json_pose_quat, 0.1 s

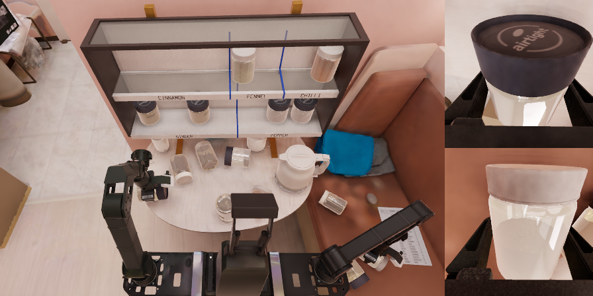R 87 -609 57, -10 -10 -99, -74 67 0, 79. L 294 334 342, 17 1 -99, -98 -10 -17, 84. Camera -173 23 1320, 57 1 -82, -1 -100 -3
{"right": {"position": [0.087, -0.609, 0.057], "rotation": [0.065, 0.405, -0.912, 0.028], "gripper": 0.079}, "left": {"position": [0.294, 0.334, 0.342], "rotation": [0.062, -0.738, 0.670, -0.059], "gripper": 0.084}}

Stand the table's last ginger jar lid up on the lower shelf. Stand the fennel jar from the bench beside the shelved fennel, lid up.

{"right": {"position": [0.088, -0.611, 0.090], "rotation": [0.063, 0.406, -0.911, 0.029], "gripper": 0.037}, "left": {"position": [0.299, 0.335, 0.377], "rotation": [0.072, -0.736, 0.669, -0.070], "gripper": 0.044}}
